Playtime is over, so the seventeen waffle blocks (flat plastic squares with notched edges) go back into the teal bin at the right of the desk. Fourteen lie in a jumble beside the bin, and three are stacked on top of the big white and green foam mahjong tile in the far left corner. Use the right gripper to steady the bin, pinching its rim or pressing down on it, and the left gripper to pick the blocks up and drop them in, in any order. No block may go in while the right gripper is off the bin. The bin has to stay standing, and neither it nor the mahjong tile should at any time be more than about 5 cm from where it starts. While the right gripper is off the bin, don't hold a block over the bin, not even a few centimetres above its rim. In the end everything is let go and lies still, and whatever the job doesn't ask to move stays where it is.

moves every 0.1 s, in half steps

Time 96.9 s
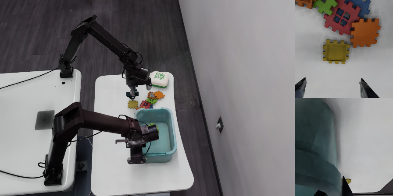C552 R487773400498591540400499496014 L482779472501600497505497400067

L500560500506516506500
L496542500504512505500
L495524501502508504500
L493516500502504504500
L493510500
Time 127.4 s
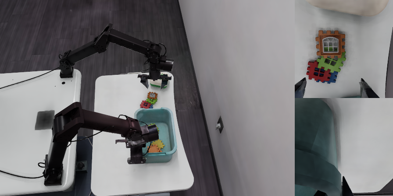C552 R487773400498591540400499496014 L510778483500600497599499486067

L487558530510502515500
L490542513508502510500
L490524506506502506500
L491514504504502505500
L491510504
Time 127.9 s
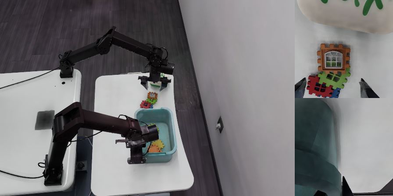C552 R487773400498591540400499496014 L510784486497600500599503486067

L491510504
L492510502
L492510502
L492508502
L493504503
L496502502
hold
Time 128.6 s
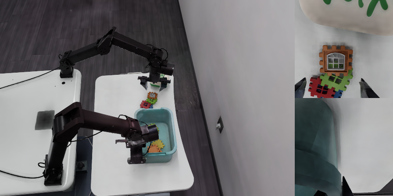C552 R487773400498591540400499496014 L509785486495600501599505486067

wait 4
L500520500
L500540500501502503500
L502548501
L502544501499502502500
L504530500
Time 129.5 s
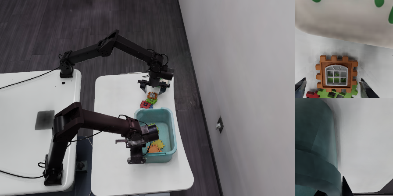C552 R487773400498591540400499496014 L508794486492600502598508484067

L505524499
L505514499
L504508498
L503502499498500499478
L503500499500500500478
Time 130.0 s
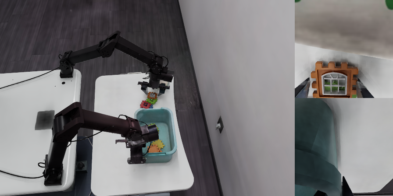C552 R487773400498591540400499496014 L508796486492600502598508484057

L503500499498500499488
hold
hold
hold
L502478497500500500506
